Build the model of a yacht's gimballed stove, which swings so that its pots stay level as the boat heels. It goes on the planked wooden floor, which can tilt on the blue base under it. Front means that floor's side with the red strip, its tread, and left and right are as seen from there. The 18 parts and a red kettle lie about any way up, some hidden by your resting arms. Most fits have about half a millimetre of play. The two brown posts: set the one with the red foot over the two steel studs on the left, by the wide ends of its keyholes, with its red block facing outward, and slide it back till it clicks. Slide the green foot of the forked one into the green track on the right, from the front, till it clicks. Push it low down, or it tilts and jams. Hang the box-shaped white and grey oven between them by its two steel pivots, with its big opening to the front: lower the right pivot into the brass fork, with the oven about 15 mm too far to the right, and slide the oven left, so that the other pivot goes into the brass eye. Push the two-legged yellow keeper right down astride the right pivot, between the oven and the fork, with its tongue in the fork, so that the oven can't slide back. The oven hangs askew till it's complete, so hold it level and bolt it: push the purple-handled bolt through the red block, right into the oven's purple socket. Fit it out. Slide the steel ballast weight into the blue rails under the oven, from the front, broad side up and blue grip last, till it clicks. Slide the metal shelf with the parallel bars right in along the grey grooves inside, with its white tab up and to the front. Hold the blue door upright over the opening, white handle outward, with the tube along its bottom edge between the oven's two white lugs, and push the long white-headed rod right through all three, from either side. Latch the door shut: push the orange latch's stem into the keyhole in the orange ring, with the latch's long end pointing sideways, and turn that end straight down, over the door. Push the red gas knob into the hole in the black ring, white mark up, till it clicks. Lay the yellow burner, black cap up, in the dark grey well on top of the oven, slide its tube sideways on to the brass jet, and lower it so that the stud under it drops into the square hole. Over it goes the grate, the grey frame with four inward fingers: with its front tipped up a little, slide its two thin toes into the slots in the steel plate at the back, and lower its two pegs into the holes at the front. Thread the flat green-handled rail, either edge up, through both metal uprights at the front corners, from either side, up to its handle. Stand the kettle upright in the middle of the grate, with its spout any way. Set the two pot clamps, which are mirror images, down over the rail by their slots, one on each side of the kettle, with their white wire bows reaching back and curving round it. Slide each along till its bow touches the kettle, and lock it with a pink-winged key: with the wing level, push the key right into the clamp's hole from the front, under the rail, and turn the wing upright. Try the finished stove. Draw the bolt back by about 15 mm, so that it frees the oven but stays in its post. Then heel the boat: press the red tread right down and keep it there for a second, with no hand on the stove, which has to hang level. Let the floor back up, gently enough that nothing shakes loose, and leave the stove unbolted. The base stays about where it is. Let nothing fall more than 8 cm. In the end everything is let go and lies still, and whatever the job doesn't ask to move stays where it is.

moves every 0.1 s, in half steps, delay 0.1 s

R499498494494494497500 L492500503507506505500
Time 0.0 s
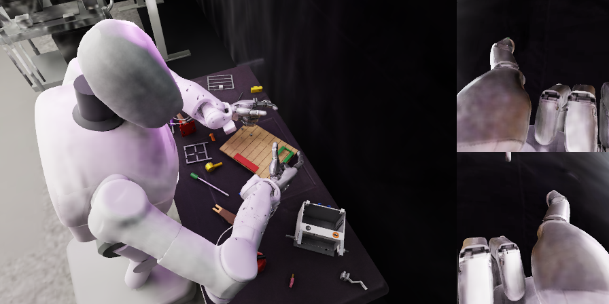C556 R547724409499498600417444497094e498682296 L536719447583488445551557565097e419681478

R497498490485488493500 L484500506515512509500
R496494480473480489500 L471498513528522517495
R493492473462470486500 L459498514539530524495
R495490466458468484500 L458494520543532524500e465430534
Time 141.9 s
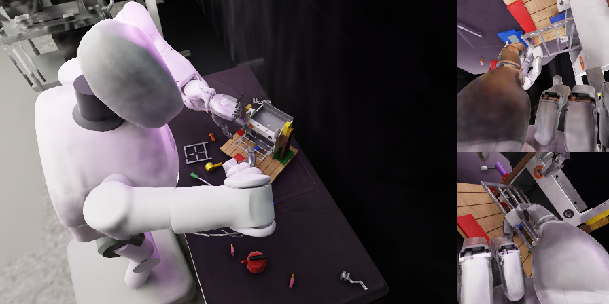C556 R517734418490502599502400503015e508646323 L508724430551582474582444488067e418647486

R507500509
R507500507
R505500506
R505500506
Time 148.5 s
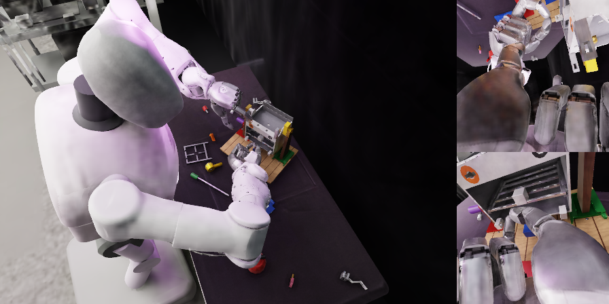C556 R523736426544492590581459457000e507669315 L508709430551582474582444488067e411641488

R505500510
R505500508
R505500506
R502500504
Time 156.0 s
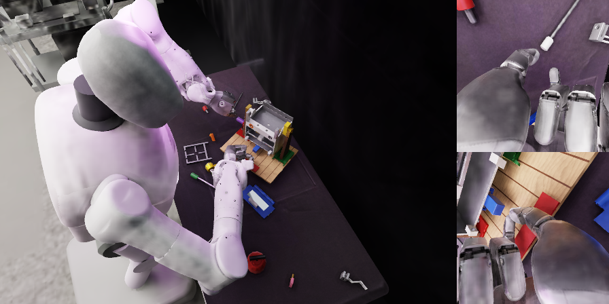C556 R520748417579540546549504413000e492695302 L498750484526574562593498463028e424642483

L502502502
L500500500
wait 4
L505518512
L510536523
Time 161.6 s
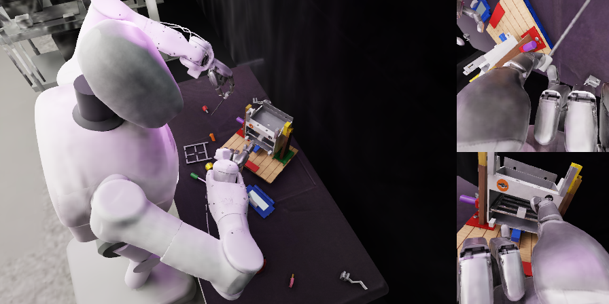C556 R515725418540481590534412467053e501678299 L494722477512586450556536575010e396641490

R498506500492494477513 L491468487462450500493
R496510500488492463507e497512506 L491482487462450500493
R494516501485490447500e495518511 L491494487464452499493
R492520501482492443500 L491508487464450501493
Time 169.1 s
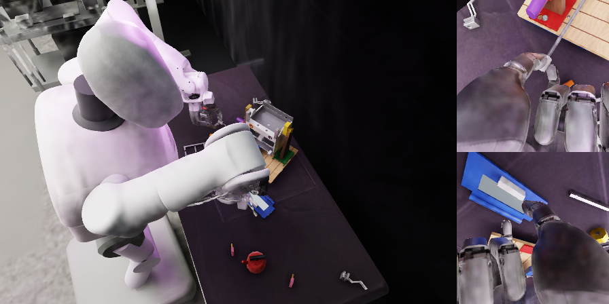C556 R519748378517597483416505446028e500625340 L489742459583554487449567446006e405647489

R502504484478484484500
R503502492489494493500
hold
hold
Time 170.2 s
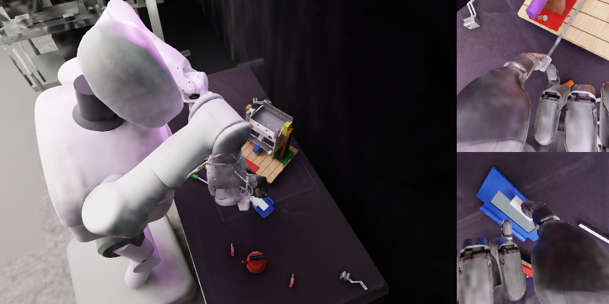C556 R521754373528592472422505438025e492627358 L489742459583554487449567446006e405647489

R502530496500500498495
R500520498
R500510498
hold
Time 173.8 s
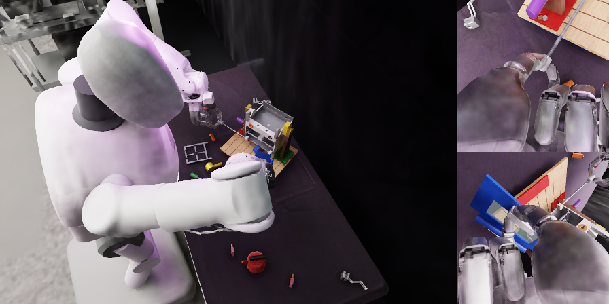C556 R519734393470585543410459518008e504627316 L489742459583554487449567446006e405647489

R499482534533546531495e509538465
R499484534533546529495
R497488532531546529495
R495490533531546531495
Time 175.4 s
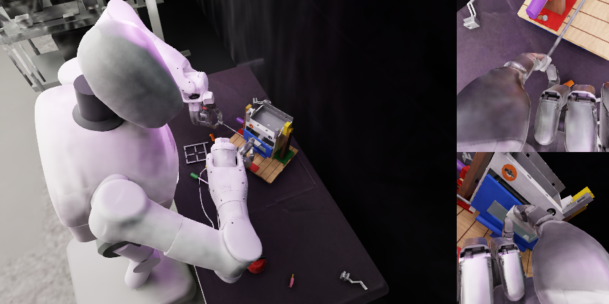C556 R520728424537505593510400501007e501683308 L489742459583554487449567446006e405647489

R500498500
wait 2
R502500504498498500495
R503500506
R503500508
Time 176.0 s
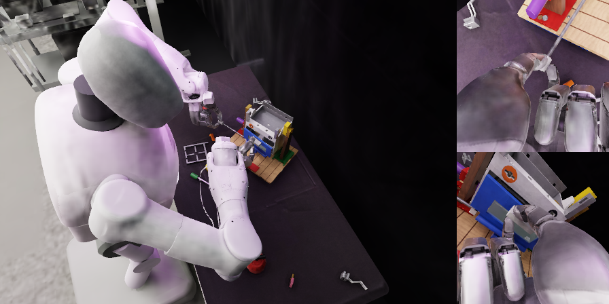C556 R520728425537505593510401501007e501683309 L489742459583554487449567446006e405647489

R503500508
R503500506
R502500504
R503500506e507486507
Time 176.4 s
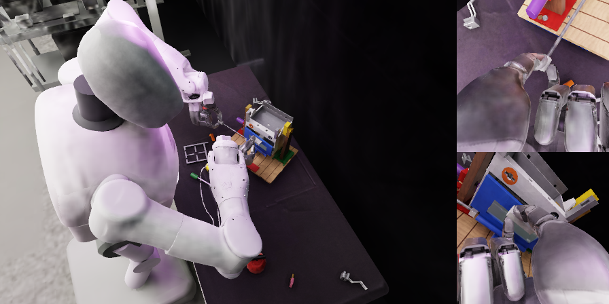C556 R521728426537505593510401502007e501683310 L489742459583554487449567446006e405647489

R503500506e509484509
R500498504
R496498504
R494498505
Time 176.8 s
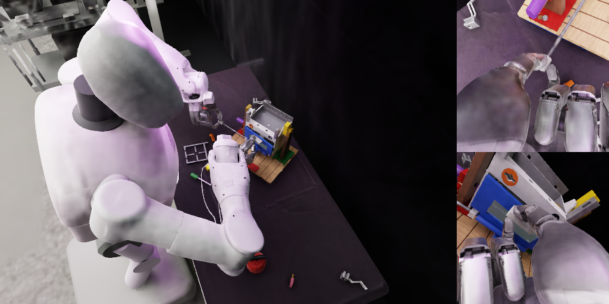C556 R521728427537505593510401502007e502681311 L489742459583554487449567446006e405647489

R498500504500492500495
R502500504500486500496
R506500503500490500496
R506500503502494498496
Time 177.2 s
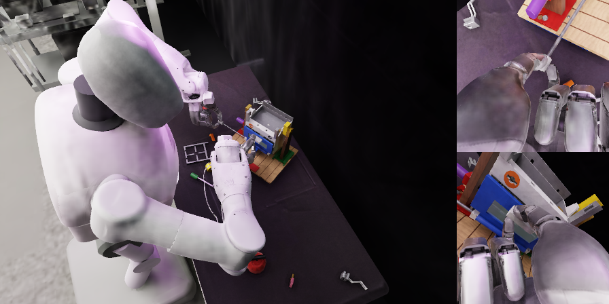C556 R521728428531505595510401502007e503679311 L489742459583554487449567446006e405647489

R506500503502494498496
R504500504
hold
Re504490504
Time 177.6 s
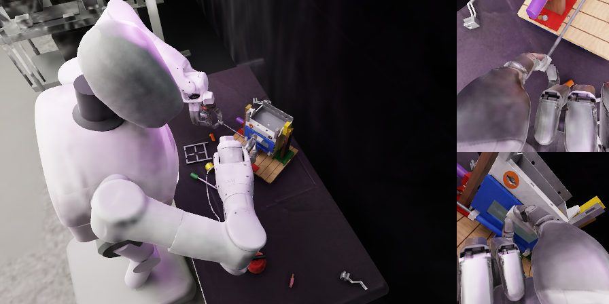C556 R522728428528504596509400502007e504678311 L489742459583554487449567446006e405647489

Re504490504
hold
hold
hold
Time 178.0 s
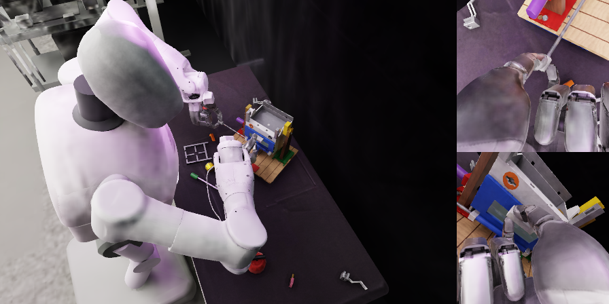C556 R522728428528504596509400502007e504677312 L489742459583554487449567446006e405647489

hold
hold
hold
hold
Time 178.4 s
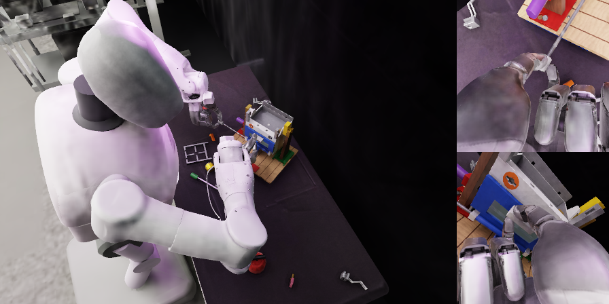C556 R522728428528504596509400502007e504677312 L489742459583554487449567446006e405647489

hold
L502500498500500500507
L506500497
L506500495
L506500495
L506500495e518486496
L506500495e520484496
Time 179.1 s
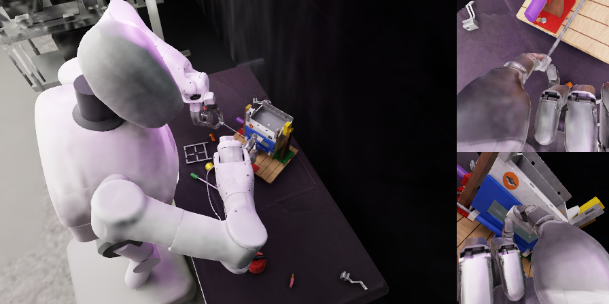C556 R522728428528504596509400502007e504677312 L490742458583554487449567446006e407647489

L508498495
L508500495
L504500498
hold
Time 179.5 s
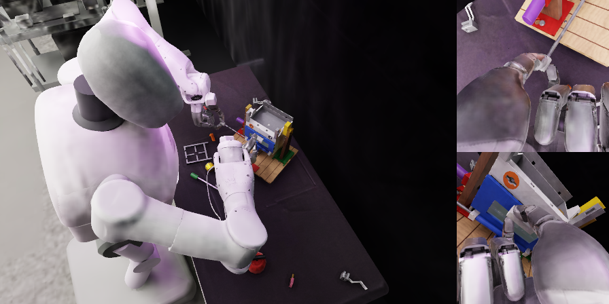C556 R522728428528504596509400502007e504677312 L491742457583554487449567446006e410645489

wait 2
L506500495
L511500491
L511498491
L509500493
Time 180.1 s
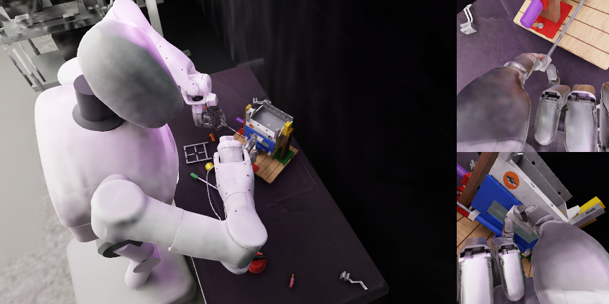C556 R522728428528504596509400502007e504677312 L492742456583554487449567446006e411645488

L508500495e518488494
L508500495e520486494
L507498493
L507498493
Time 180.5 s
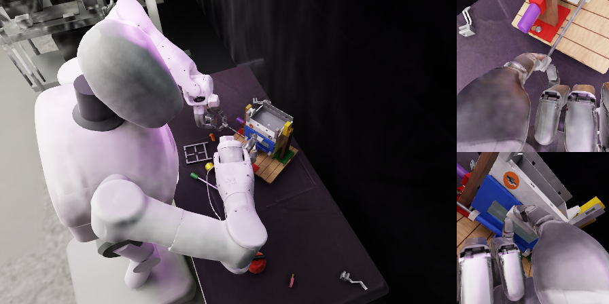C556 R522728428528504596509400502007e504677312 L494742455583554487449567446005e414644487

L508500495
L506500495
L506500495
L508500495
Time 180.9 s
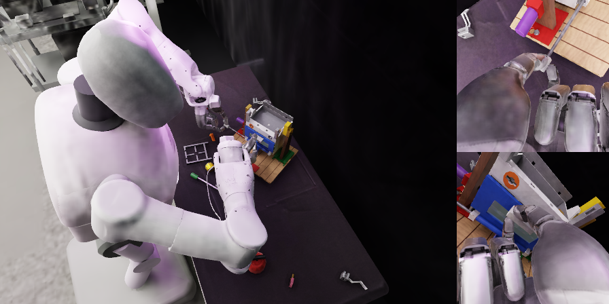C556 R522728428528504596509400502007e504677312 L495742454583554487449567446005e416644487

L504500496e514490495
L504500496e514488495
L506498495
L506500495
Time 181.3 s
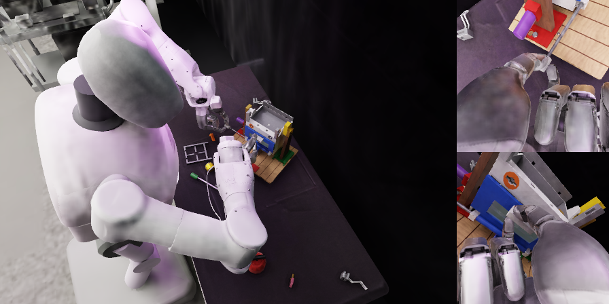C556 R522728428528504596509400502007e504677312 L496742453583554487449567446005e418642486

L506500495
L508500495
L507500493
L504500496
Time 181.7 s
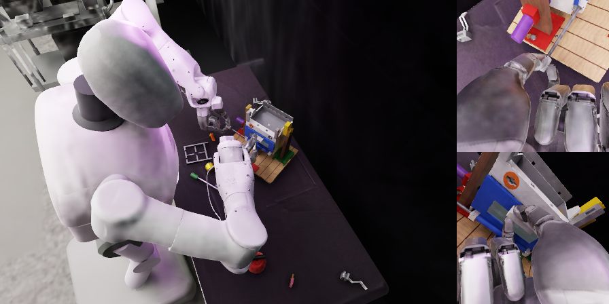C556 R522728428528504596509400502007e504677312 L497742452583554487449567446005e419642485

hold
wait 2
L509500493
L519500486
L520500482
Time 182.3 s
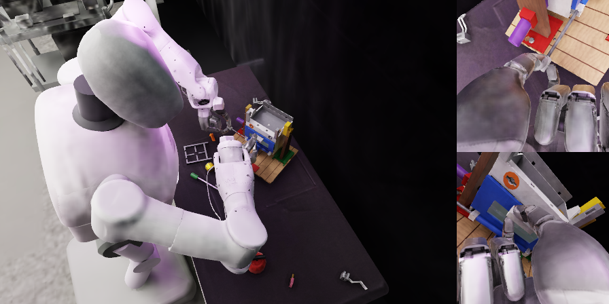C556 R522728428528504596509400502007e504677312 L499742451583554487449567446005e421643485

L518500482
L513500489
L511500491
L513500491500500502500
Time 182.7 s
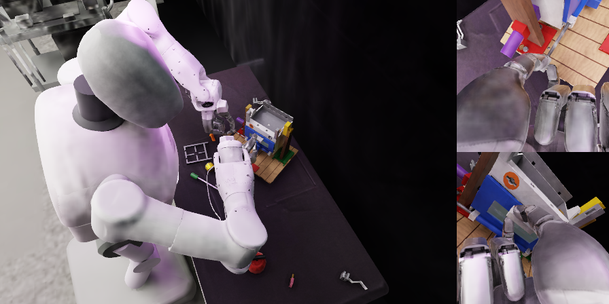C556 R522728428528504596509400502007e504677312 L502742448583554487449567446005e425643483

L513500489
L511500489502502500507
L511500491
L511500493500500500507
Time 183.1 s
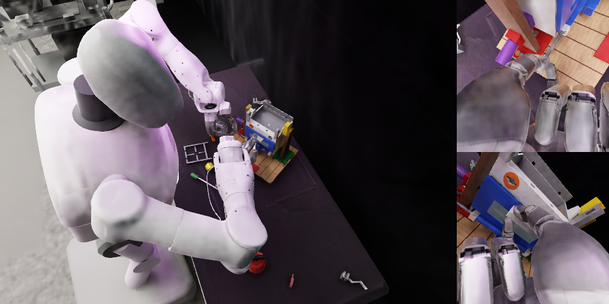C556 R522728428528504596509400502007e504677312 L505742446583554487448567446000e427643482

L509500493e515492491
L506500495e513492493
L500500500
L500500500
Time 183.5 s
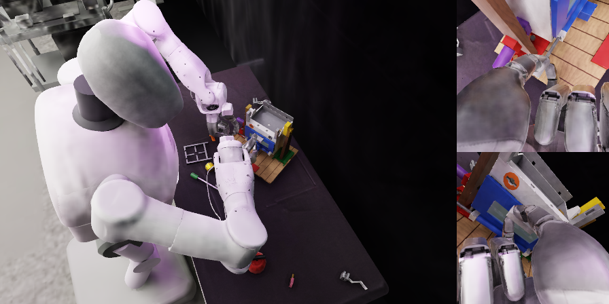C556 R522728428528504596509400502007e504677312 L506742444583554487448567446000e430642481

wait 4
L488498501500500502490
L476494500
L474494501498502502500
L476498498496502504500
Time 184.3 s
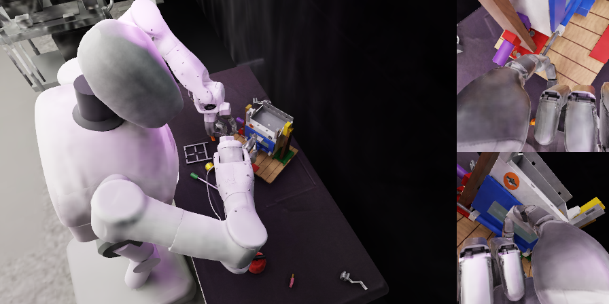C556 R522728428528504596509400502007e504677312 L503741444583555487447566446000e428642481

L474504497496502504500
L471506495496504504500
L472506497499504506500
L472506497497504506500
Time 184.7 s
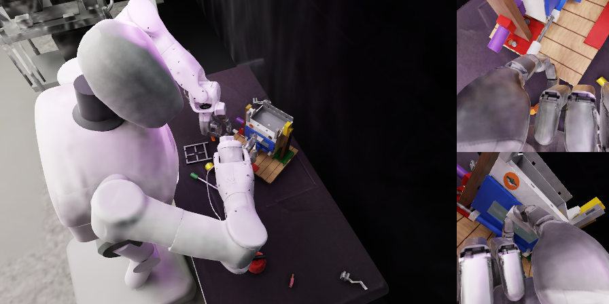C556 R522728428528504596509400502007e504677312 L498742444580557484444563446000e425641483

L474506497497504506500
L487508509495504509500e506490495
L502510520495506511500e517488490
L506508520495506509500
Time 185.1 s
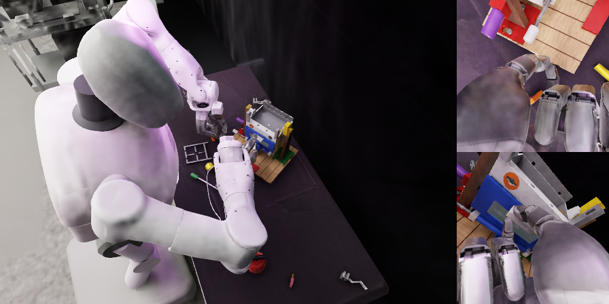C556 R522728428528504596509400502007e504677312 L494744445576561479439558446000e425640483

L508506515497504506500
L511506513499504506500
L511504511498504504500e527488483
L509504511498502504500e526484481
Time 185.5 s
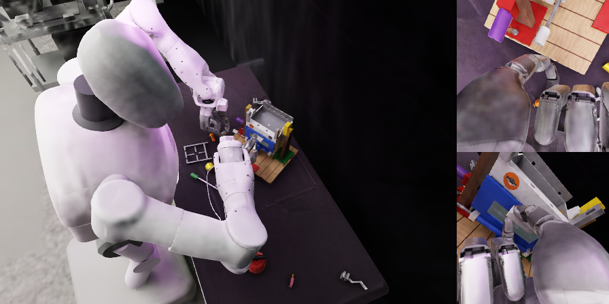C556 R522728428528504596509400502007e504677312 L496745448572564475434553447000e428640481

L511502509
L510502503498502502500
L510502499
L510502499e524488482
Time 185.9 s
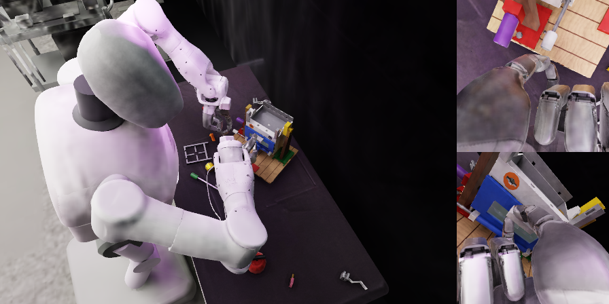C556 R522728428528504596509400502007e504677312 L498745450571565474433552447000e432638479

L508502499e526484479
L510500497498502502500
L508500497
L506502497
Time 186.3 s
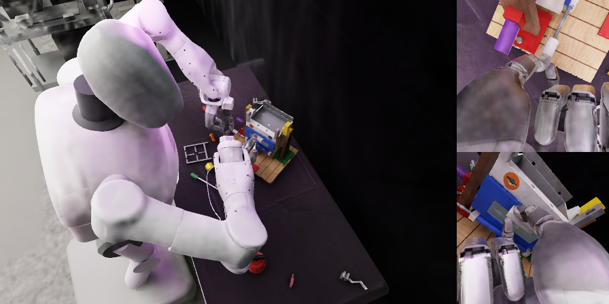C556 R522728428528504596509400502007e504677312 L500746449570566473432551447000e435636476

L504502496
L504500496e513492487
L506500495e515490485
L508500495
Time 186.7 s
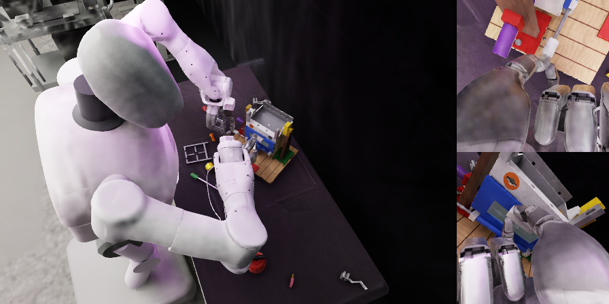C556 R522728428528504596509400502007e504677312 L501746449570566473432550447000e437636474

L505500493
L503500494
L504500496
L506500495
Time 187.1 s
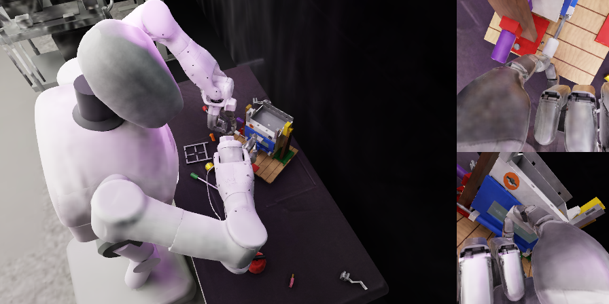C556 R522728428528504596509400502007e504677312 L503746448570566473432550447000e439635473

L506500495e511494489
Le509494491
hold
hold
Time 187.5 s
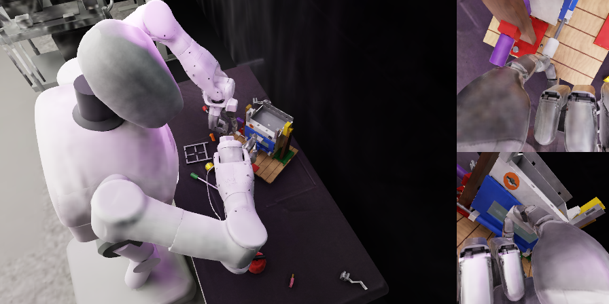C556 R522728428528504596509400502007e504677312 L503746447570566473432550447000e440635472

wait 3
L502500498
L504500496
L505500493
L506502495
L504502498
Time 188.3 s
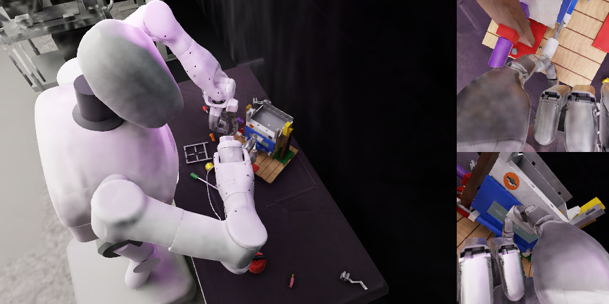C556 R522728428528504596509400502007e504677312 L504746446570566473432550447000e441635471

L504500496
L505500493
L506500495
L504500496
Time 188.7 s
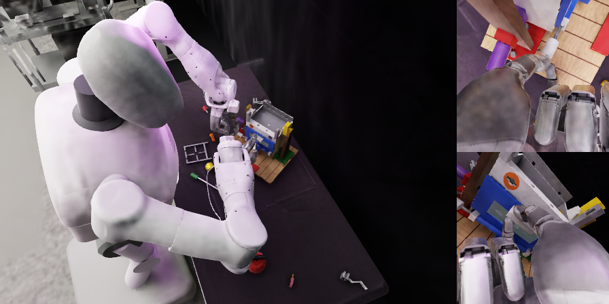C556 R522728428528504596509400502007e504677312 L505746446570566473432550447000e441635471

L504500496e509494489
Le509494489
hold
hold
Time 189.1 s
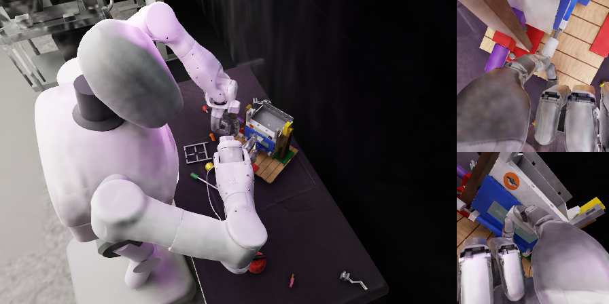C556 R522728428528504596509400502007e504677312 L506746445570566473432550447000e443635469

hold
L502500498
L506500495
L506500495
L504500496
L506500495
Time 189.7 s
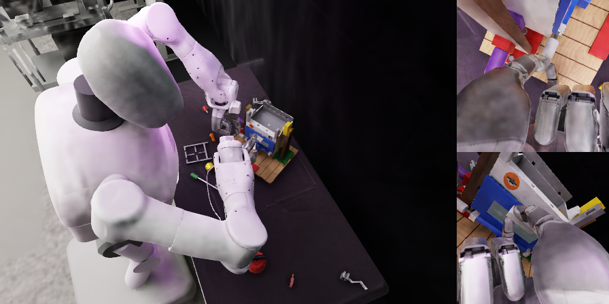C556 R522728428528504596509400502007e504677312 L507746444570566473432550447000e443635469

L505502493
L504500496
hold
hold
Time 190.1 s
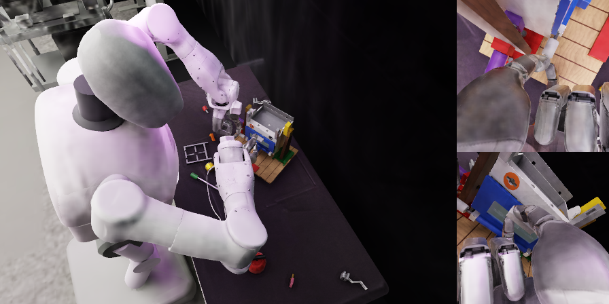C556 R523728428528504596509400502007e504677312 L507746444570566473432550447000e444635468

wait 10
R500500500500500500514
R500500500500500500511
R500500500500500500505
R504500498
R504500498
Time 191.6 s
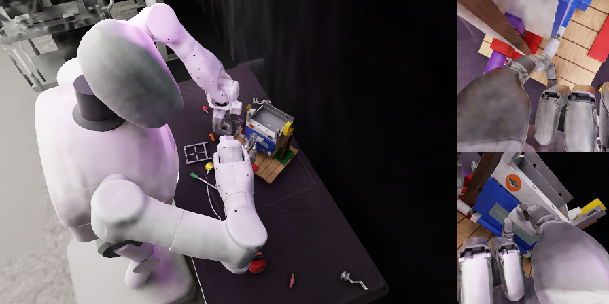C556 R522728429528504596509400502013e504677312 L507746444570566473432550447000e444635468

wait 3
L502500498
L504500496
L506502495
L506500495
L504500496
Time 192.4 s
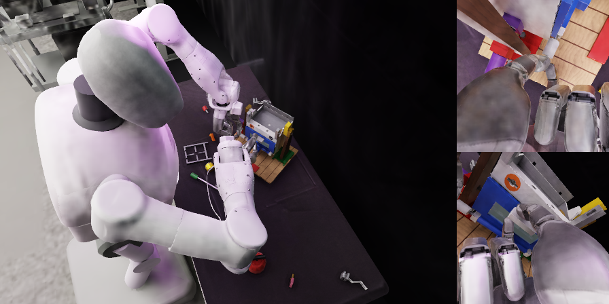C556 R522728428528504596509400502013e504677312 L508746444570566473432550447000e444635468

L504500496
L504498496
L502498496
L502500496
L502500496
L502498496
L502498496
L502498496
L502498496
L502500496
L502500496
L502498496
R500500500500500500486 L502498496
